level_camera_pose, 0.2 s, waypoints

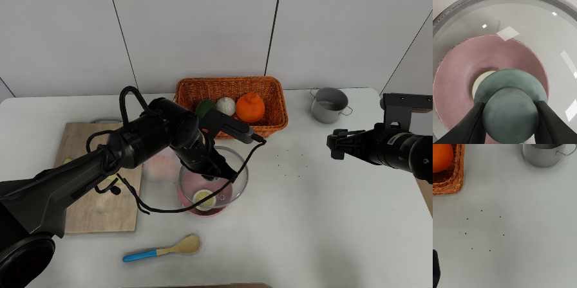R 281 518 348, -7 76 65, 100 9 0, 99. L -14 591 324, 24 96 15, 80 -11 -59, 31. Camera 750, 0 84 55, 100 0 0
R570630337493576565600509500099 L497648331524596515580489441031

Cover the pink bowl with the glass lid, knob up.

R573629341500575567600500499100 L493654330512598517578501437000
